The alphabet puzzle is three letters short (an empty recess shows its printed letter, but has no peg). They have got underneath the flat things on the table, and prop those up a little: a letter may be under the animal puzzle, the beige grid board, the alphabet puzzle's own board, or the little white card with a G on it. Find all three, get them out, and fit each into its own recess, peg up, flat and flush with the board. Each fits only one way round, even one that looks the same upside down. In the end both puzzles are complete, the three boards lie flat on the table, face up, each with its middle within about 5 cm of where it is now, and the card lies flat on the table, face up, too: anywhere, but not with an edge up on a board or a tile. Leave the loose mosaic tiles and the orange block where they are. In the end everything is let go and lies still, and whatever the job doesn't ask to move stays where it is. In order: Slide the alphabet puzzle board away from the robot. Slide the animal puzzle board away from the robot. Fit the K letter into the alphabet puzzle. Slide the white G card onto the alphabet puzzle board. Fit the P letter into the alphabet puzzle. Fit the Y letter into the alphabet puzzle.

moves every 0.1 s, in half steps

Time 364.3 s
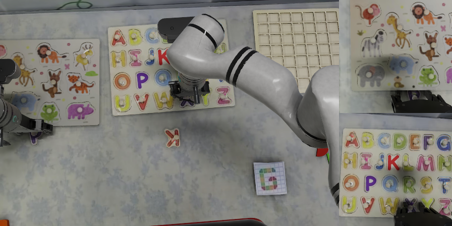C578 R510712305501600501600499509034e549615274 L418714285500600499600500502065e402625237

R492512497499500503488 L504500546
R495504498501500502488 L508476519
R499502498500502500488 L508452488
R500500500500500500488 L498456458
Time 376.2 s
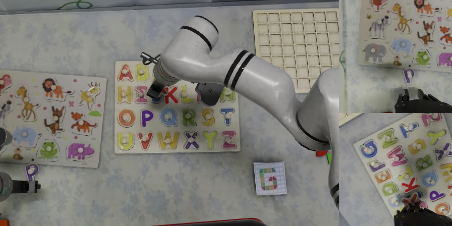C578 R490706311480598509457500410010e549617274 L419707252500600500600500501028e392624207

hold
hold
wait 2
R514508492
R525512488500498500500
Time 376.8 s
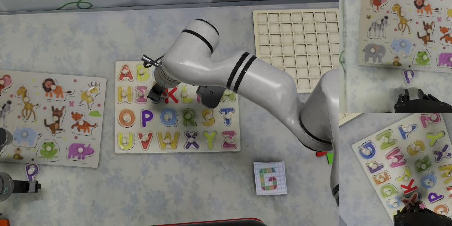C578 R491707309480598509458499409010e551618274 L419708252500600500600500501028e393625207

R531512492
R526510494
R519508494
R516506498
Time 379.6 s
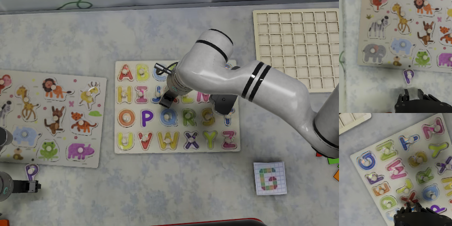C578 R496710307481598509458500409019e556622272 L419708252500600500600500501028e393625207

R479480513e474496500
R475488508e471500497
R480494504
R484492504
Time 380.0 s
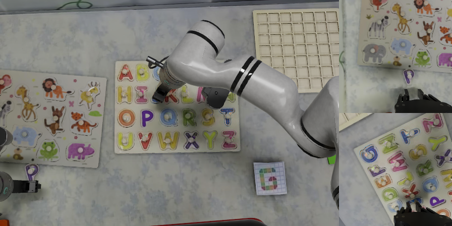C578 R493708309481598509458500409019e552621272 L419708252500600500600500501028e393625207

R484492504
R484492504
R484492504
R484494504
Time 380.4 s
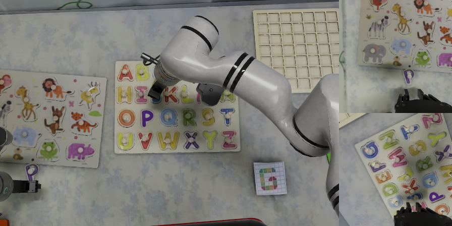C578 R490706310481598509458500409019e549619272 L419708252500600500600500501028e393625207

R490496502
R493498499
R497498497
hold
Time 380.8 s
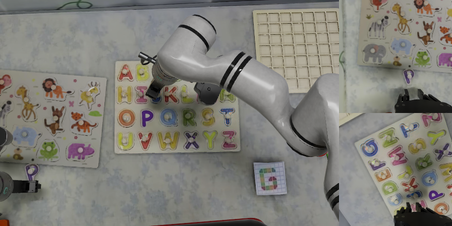C578 R489706310480598509458500409019e548619272 L419708252500600500600500501028e393625207

hold
hold
hold
R521498478499490498531
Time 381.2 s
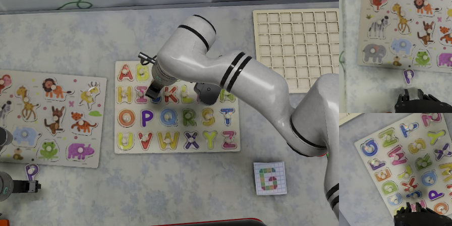C578 R489705309480598508460500408024e549619272 L419708252500600500600500501028e393625207

R541496457496480495531
R559498454495478493520
R540498471498486494500
R539500469498486494500
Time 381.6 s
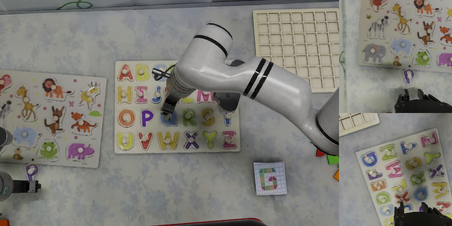C578 R497705302483598504471499404049e557621273 L419708252500600500600500501028e393625207

R545498456496480495500
R557498449494478496500
R538500467497486497500e531520487
R539500469497486497500e528522484
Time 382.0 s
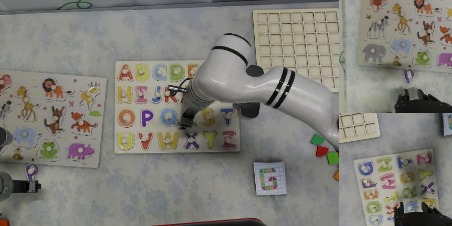C578 R506704293485599499484497401049e565623271 L419708252500600500600500501028e393625207

R542500455497478497500
R552500448496478495500
R538502465497486497500
R538500467495486498500
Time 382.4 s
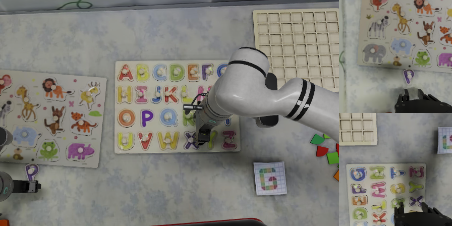C578 R514704284487599495498494400049e573626269 L419708252500600500600500501028e393625207

R546500455494478496500
R554500448494476496500
R536500466497486497500
R538502467495486498500
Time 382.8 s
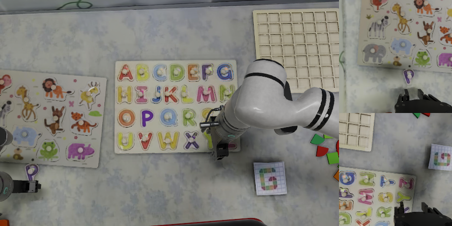C578 R523704275491599489514491401049e580626267 L419708252500600500600500501028e393625207

R545500456493480499500
R554500448493478499500
R536500466497486499500e527508481
R538502465495486498500e526508479
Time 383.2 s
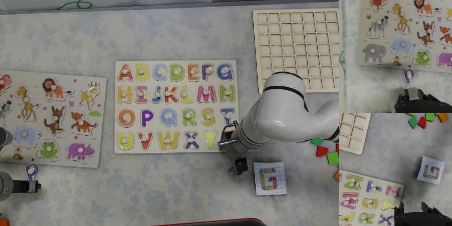C578 R532703266493599484528487405049e587626263 L419708252500600500600500501028e393625207

R543502457494480500500
R554502448493478499500
R539500464495486498500
R536500466496486500500
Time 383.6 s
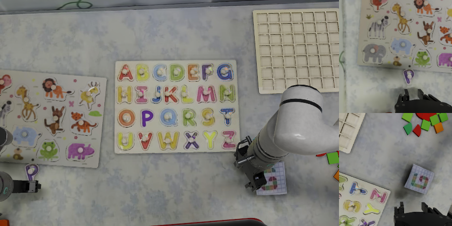C578 R539704259496598480539483409049e593626260 L419708252500600500600500501028e393625207

R544500454494480500500
R551502449491480499500
R536502466496486500500
R529502471496488500500
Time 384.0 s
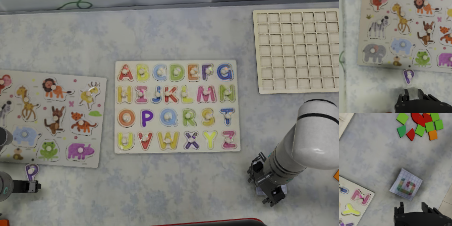C578 R547704250498597475551480416049e599625255 L419708252500600500600500501028e393625207

R528500473496488502500
R526500474496490500500
R523502478496492500500
R517502482496492502500
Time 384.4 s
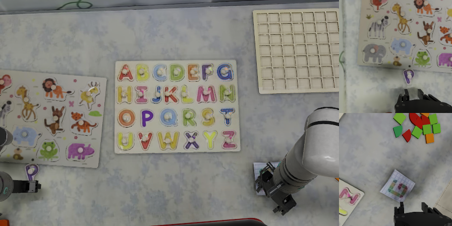C578 R553704245500596473558478422049e603624252 L419708252500600500600500501028e393625207

R514500486498494501500
R512500487
R513500488498496501500
R511502491497494499500
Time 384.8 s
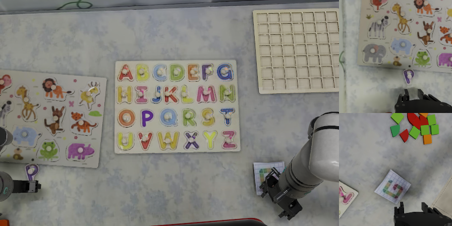C578 R555704242501596471561477424049e605623250 L419708252500600500600500501028e393625207

R511502489e503506490
R507500491498496501500e503506490
R501500497498464512500
R498500501500432522500
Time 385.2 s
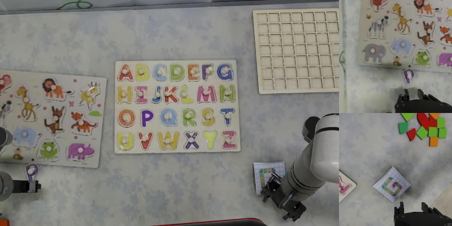C578 R556704241501596470577480439049e605623250 L419708252500600500600500501028e393625207

R501500502501426523500
R500500500498426522500
R501500502498426522500
R499500503501424523500
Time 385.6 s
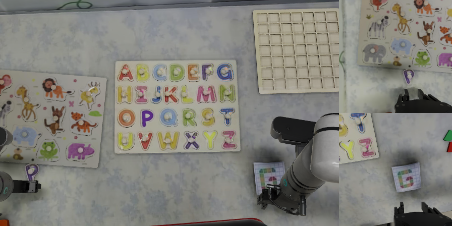C578 R556704241501596471600497492049e606620252 L419708252500600500600500501028e393625207

R501500502501458513500e502500499
R501500502501492502500e500506496
hold
hold
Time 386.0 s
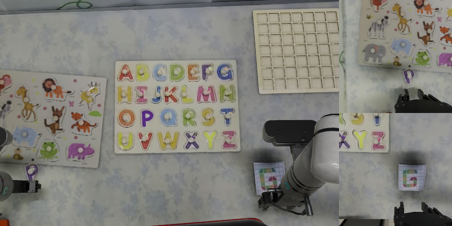C578 R556704241501596471600500503049e606620252 L419708252500600500600500501028e393625208

hold
R500518504 L499502513500500500494
R500536511 L497504529500500500494
R499542509 L499508535499500498494
R498542505 L499512535
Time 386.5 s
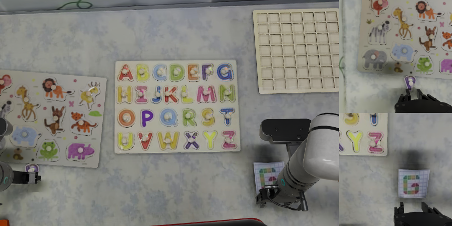C578 R557710243501596471600499503049e605623251 L418709257500600500600500501022e393626211

R498526512 L501520528
R498508520 L502526521
R495500526 L502524510
R495500526 L502516504
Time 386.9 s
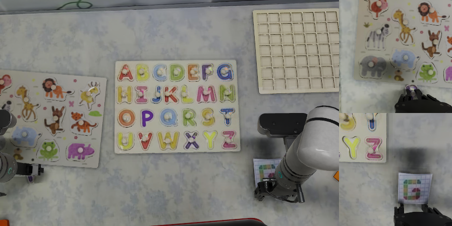C578 R557713246502596471600499503049e603624252 L418713261500600500600500502021e395628214

R497500525 L502508499500500500494
R497498525 L500502500500500500494
R495498526 L499502498500500500489
R495500526 L499502498500500500491
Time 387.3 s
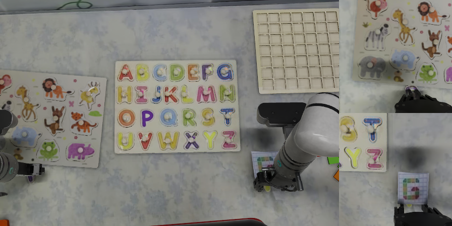C578 R556713252501596471600499503049e602623255 L418714261500600500600500501012e395628214

R497500525 L499500498500500500492
R497498525 L499500498500500500494
R497498525 L500478496500500500495
R495498526 L499456492500500500495
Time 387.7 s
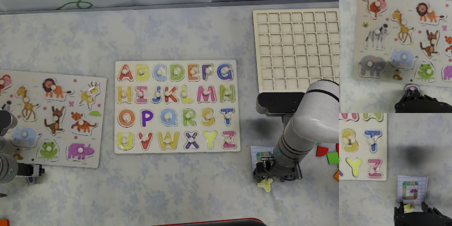C578 R556713257502596471600499503049e600622257 L419711261501600500600499501010e395628215

R496486510 L522462506501504502504
R496472495 L549480519501508502500
R500466489 L570486528500512500500
R503480497 L541492516500506500500
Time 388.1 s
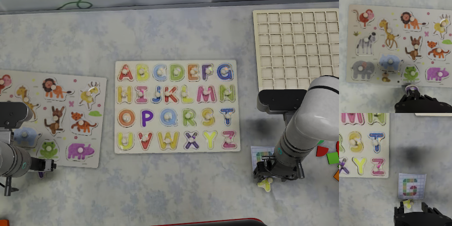C578 R556708257501596471600500503049e601620258 L428707264500600500600500497010e397628222

R504486488 L542494519500508500500
R501486476 L554494521500508500500
R501484471e511506485 L572492529501512497500e543522552
R502490484e508506488 L541496516500508500500e530516531
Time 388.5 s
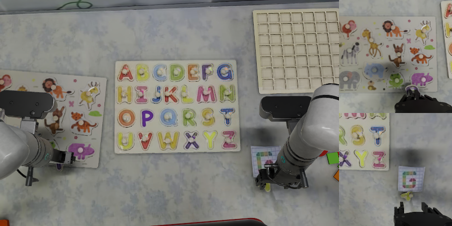C578 R556705252501596471600500503049e603620256 L439706268501600500600499491010e403631231

R502498495 L544496517500506500500
L554498521499506503500
L571496527500510500500
L544498517500508500500
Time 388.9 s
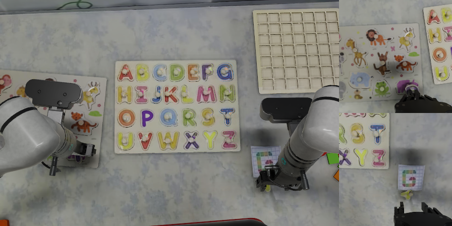C578 R556705252501596471600500503049e603620256 L449705272500600500599500487010e411633239

L542498518500508500500
L552500522500508500500
L570498528502510499500
L544500517500506500500
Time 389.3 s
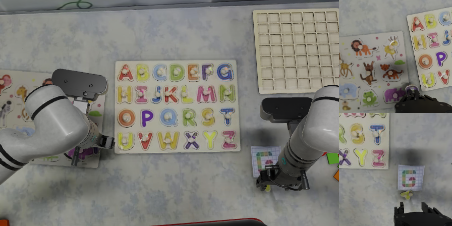C578 R556705252501596471600500503049e603620256 L458706276500600500598500482010e418633245

L545500516500508500500
L556502520500508500500
L566500525501510497500
L544500517500508500500
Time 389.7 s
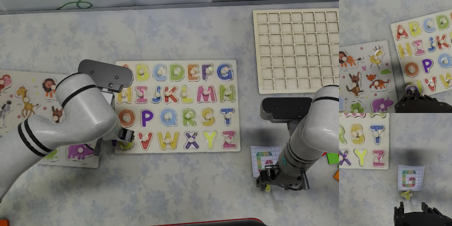C578 R556705252501596471600500503049e603620256 L470706281500600500597500476010e427632251

L536502513
L534504514500504500500
L533502512502506499500
L527502508
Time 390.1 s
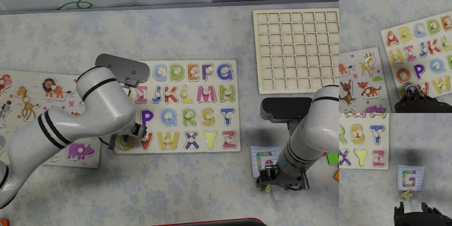C578 R556705252501596471600500503049e603620256 L476707283500600500596500474010e433632254

L523502508500504500500
L517500506
L515500505
L515502505500502500500
